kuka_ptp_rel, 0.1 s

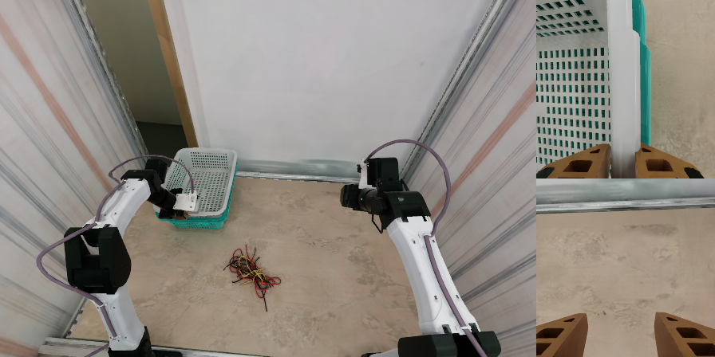R joints 8 86 95 -55 2 8, 402 -261 314, 70 5 -72, 0 -100 -7, 41. L joints 5 109 96 -63 22 94, 421 282 149, 25 -34 -91, -97 -1 -26, 13. Camera -89 -36 880, 69 4 -72, 7 -100 1

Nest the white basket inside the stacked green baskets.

R: GRIP(42.1)
L: PTP_REL {A1 0.01, A2 -0.14, A3 -0.19, A4 0.08, A5 0.00, A6 0.01}
L: GRIP(0.0)
